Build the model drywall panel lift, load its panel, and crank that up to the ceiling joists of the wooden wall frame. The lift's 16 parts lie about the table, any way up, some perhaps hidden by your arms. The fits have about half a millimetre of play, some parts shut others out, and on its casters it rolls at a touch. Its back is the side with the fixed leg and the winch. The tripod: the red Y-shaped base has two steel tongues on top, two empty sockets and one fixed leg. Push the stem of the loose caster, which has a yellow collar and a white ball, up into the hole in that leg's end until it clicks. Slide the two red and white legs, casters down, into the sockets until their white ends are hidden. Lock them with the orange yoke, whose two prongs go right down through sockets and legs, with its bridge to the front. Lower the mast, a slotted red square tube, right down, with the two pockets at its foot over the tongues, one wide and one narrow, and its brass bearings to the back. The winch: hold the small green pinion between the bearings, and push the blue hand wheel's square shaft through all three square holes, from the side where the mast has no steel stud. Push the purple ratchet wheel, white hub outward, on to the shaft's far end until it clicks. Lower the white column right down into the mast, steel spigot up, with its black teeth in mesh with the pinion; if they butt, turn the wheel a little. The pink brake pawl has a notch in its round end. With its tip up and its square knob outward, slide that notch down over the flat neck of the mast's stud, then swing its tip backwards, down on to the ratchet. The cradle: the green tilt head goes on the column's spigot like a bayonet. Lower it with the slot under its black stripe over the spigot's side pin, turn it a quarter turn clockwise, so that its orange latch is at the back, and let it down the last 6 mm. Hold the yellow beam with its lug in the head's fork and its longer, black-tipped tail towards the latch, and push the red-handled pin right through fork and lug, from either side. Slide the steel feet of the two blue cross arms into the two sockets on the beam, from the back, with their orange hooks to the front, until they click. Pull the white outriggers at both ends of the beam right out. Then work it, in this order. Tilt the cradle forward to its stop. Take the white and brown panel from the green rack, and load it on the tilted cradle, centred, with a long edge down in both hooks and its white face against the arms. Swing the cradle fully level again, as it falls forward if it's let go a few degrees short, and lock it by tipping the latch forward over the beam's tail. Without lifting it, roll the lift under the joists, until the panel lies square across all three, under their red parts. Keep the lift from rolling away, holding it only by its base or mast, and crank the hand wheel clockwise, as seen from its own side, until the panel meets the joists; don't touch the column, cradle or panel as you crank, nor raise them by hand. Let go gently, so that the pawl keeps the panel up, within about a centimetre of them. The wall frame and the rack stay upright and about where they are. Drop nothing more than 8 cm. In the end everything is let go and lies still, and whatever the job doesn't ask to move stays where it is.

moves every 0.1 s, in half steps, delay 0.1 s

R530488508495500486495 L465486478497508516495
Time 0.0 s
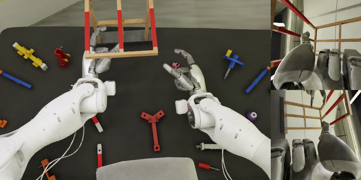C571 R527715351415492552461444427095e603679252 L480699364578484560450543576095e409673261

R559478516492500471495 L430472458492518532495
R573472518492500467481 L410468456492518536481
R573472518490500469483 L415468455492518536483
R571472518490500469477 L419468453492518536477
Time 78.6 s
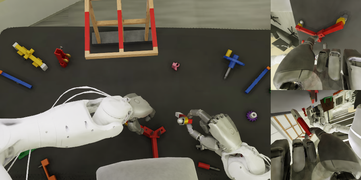C571 R541713299416538539479544413011e621678207 L504734301505597474544521588032e412653270

R504500498 L504502498
hold
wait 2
L500508498
L500516496
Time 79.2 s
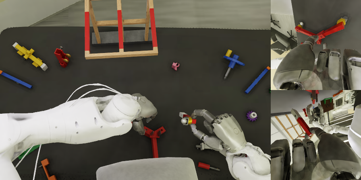C571 R542713299416539539480544413011e622675207 L505735301499596473543525587032e417652273

L500516494
L500514496
L500512496
L500512496
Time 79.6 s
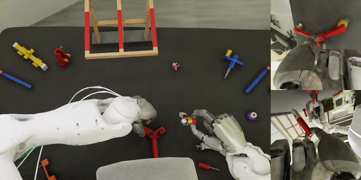C571 R542713299416539539480544413011e622675207 L505738300499596472542526587032e417654273

L500510498
L500510498502500500500
L500510498
L500508496
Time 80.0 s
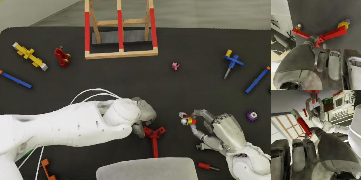C571 R542713299416539539480544412011e622675207 L505740299499596473542525587032e417655273

L500506498
L500506498e506492504
L500508498e506492504
L500506498
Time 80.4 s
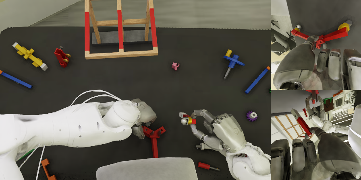C571 R542713299416539539480544412011e622675207 L505742299499596473542525587032e418654273

L500506498
L500506498
L500508498
L500508498
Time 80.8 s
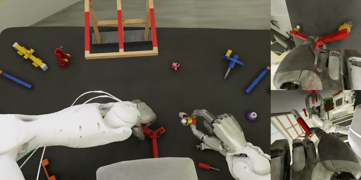C571 R542713299416539539480544412011e622675207 L505743298499596473542525587032e418655274

L500508498
L500504500
L502502500502500500485
L502500500502500500485
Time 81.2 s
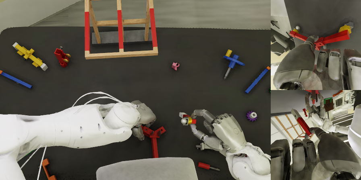C571 R542713299416539539480544412011e622675207 L505745298499596473542525587029e419655274

L500500498500500500495
hold
hold
hold
L500500500500500500483
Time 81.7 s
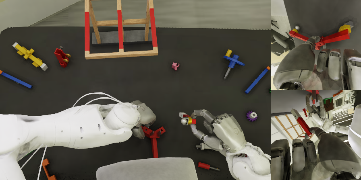C571 R542713299416539539480544412011e622675207 L505745298499597474542524587020e419655274

L500500500500500500483
L500500500500500500484
L500500500500500500484
L500500500500500500484
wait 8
R506498506498502502492 L500476502502502500490
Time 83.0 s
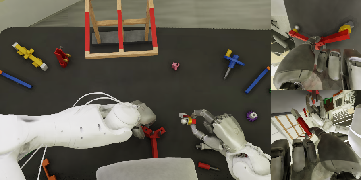C571 R542713299416539539480544412011e622675207 L505745298499597474542524587019e419655274

R509494515494502502492 L502452504
R520488533486508505492 L503450512508506500490
R533482552477512511492 L503456516514510501490
R540480565469516514492 L505462522518512499490
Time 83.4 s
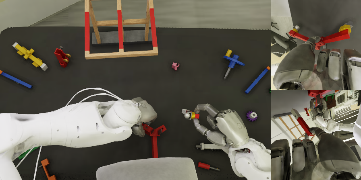C571 R546711304416539539475535410011e623675208 L505736299497598478545521587019e417651273

R546478573463522516492 L506466526520514499490
R538484564463524518492 L507468524520514499490
R533490554463526520492 L507468524520514499490
R522496541463528522492 L507470524520514499490
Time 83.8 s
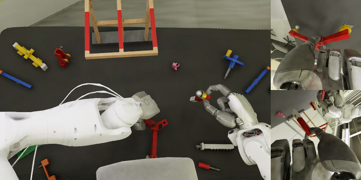C571 R555707318418539542456505410011e623674210 L506729304496600493554508584019e416646273

R514500531465528522492 L507472524520514499490
R507506520466528524492 L505474524520514501490
R501506514468528526492 L505476522520512501490
R499510510468528526492 L507478522518512499490
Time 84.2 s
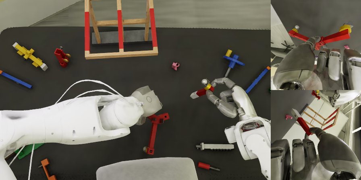C571 R558708324421538548442477422011e622676212 L507724309495600507562498578019e416643273

R498512508468528528492e495508514 L507480522518514499490
R498512506468528530492e495506516 L505482522518512499490
R500512506468526528492 L505482522518512499490
R498516504468526528492 L507484522518514501490
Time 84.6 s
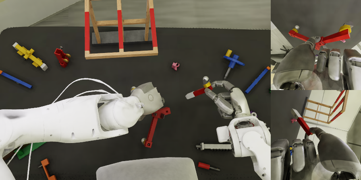C571 R557711326425534557436443449011e620679214 L508719314497597523570486570019e416640273

R500516504468526528492 L507486522518512501490
R502518506466522530492e502490528 L505486522518512499490
R504518508464522530492e516464541 L505488522518514499490
R509516509464522526492 L507490524520514499490
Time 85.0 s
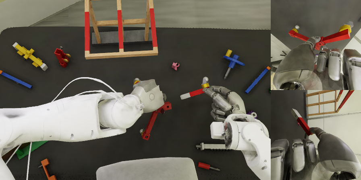C571 R557716327428533562445419479011e619680219 L509716319500593536577477560019e417639273

R507518508464520528492 L507490524520514499490
R506516506464518528492 L505492524520514501490
R504516504462516526492 L507494522520514501490
R502514504460518526492e505452542 L507496522518512499490
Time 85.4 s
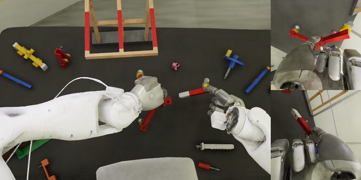C571 R558720328430536562464408512011e620673227 L511715324504587550583469547019e418638274

R498510502462518526492 L505496524518512499490
R494506500462518526492 L507498524520514499490e516486505
R486506495460516528492 L507498524520514499490e520482507
R486500497464518526492 L507496522520514501490
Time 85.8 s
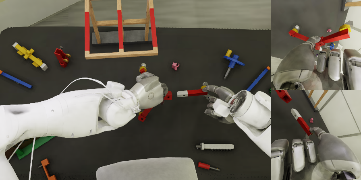C571 R557724327431540560487411545011e621664235 L512714329510579561587463533019e420637274

R484496497464520526492 L507498522520514501490
R488498497479510515492 L503498514510508499490
R498496502 L502498504e508490502
Le508488502
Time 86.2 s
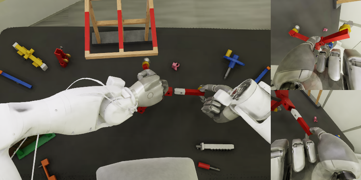C571 R555724326431542559504421561011e619659240 L513714332515572567589461523019e422636275

L502496502
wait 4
R496500500
R494498500498500498492
R494498500496502496492
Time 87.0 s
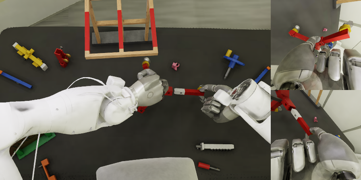C571 R554723326431543559504421562011e619659241 L513714333515572568589460523019e423635276

R492498500
R492500500e497476514
R494500500e497470514
R496494506
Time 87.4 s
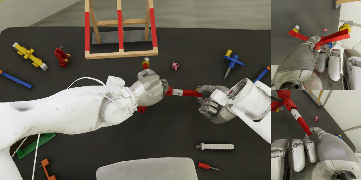C571 R553724325432545558503423563011e619657242 L513714333515572568589460523019e423635276

R494498502
R494500500
R494500500e495480512
R494500502e495476514
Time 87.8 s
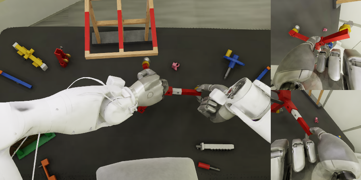C571 R552723326432545559503422563011e618655244 L513714333515572568589460523019e423635276

R496496504
hold
hold
hold
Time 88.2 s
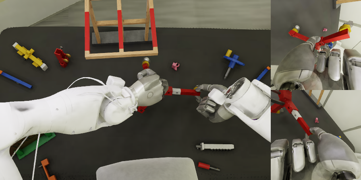C571 R551723326432545559503422563011e618652245 L513714333515572568589460523019e423635276

hold
R496500500
R494500500
R492500502
R492500502e493478514
R494500500e493472514
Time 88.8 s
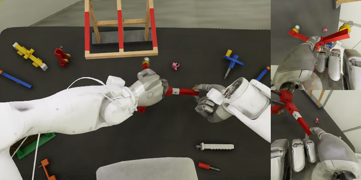C571 R550723326432545559503422563011e618653246 L513714333515572568589460523019e423635276

R494498502
R492500502
R494500500
R494500500e493478512
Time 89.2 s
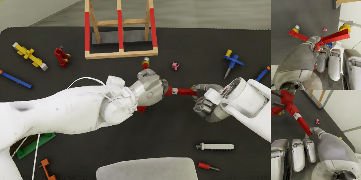C571 R548723326432545559503422563011e616649248 L513714333515572568589460523019e423635276

R492500500e491472515
R492496504
R494500502
R494500500
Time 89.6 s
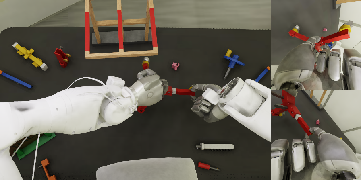C571 R547723326432545559503422563011e615646250 L513714333515572568589460523019e423635276

R492500500e491480511
R492500502e489474515
R494498502
R494500500
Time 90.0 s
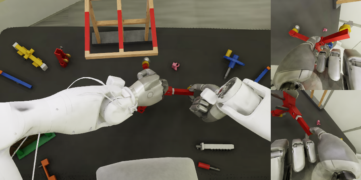C571 R546723326432545559503422563011e614643252 L513714333515572568589460523019e423635276

R492500500
R492500500e489482511
R492498500e487476513
R500500500
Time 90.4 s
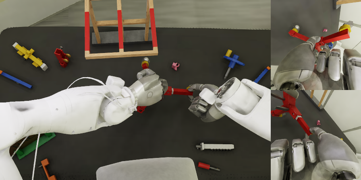C571 R545723327433545559503422563011e613641253 L512714333514572568589461523019e423635276

R500500500
hold
hold
hold
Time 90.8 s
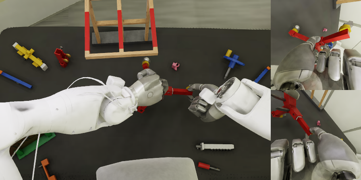C571 R545723327432544559503422563011e612640253 L513714333515572568589460523019e423635276

R500500498500502498492
R500500498500504500492
hold
hold
hold
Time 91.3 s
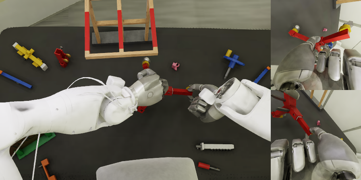C571 R544723326433544560504422563011e612640253 L513714333515572568589460523019e423635276

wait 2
R496500500
R494500500
R494500500
R496500500e492484507
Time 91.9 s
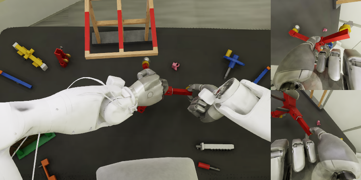C571 R544723326434545560504422563011e612640253 L513714333515572568589460523019e423635276

Re492484507
R496496502
hold
hold
